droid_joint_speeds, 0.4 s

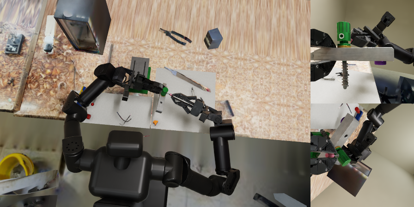R joints 17 -54 -26 -123 -42 -10 59, 378 -198 232, 35 93 -5, 80 -27 53, 9. L joints -59 25 -52 -81 -2 -47 -47, 421 -133 193, -13 -97 -20, -19 22 -96, 26. Camera -20 -146 1445, 28 3 -96, 13 -99 0

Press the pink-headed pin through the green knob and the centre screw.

[-0.02, -0.01, 0.02, -0.02, 0.00, 0.02, -0.03, 1.00, 0.00, 0.00, 0.00, 0.00, 0.00, 0.00, 0.00, 1.00]
